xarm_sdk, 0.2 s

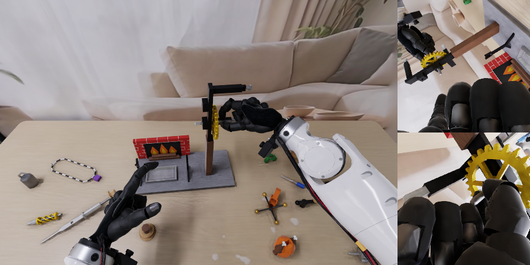R 568 -66 252, -6 98 -20, -99 -9 -12, 5, tips -1 -143 195, 14 -152 193, -4 -123 119, -5 -129 104, 21 -117 96. L 380 73 193, 26 -95 17, 95 23 -20, 94, tips -69 97 197, -43 217 202, -4 127 108, 4 136 94, 15 128 80. Camera 161 -10 622, 70 1 -72, 0 -100 -1
right.set_servo_cartesian([568.2, -66.2, 251.6, -148.4, 76.3, -54.0])
right.set_gripper_position(51)
right.move_thumb(-0.7, -143.1, 195.4)
right.move_index(13.5, -152.4, 193.0)
right.move_middle(-3.8, -123.5, 119.5)
right.move_ring(-4.8, -128.7, 103.8)
right.move_little(20.6, -117.5, 96.5)
left.set_servo_cartesian([379.6, 73.0, 193.4, -49.8, 74.7, -125.4])
left.set_gripper_position(850)
left.move_thumb(-68.6, 97.2, 197.3)
left.move_index(-43.3, 217.3, 201.8)
left.move_middle(-3.9, 127.3, 107.5)
left.move_ring(4.4, 135.9, 93.9)
left.move_little(14.8, 127.9, 80.2)

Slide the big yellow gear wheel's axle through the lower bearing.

right.set_servo_cartesian([568.2, -62.0, 251.6, -148.4, 76.3, -54.4])
right.set_gripper_position(0)
right.move_thumb(-0.8, -143.1, 195.4)
right.move_index(13.3, -153.0, 193.5)
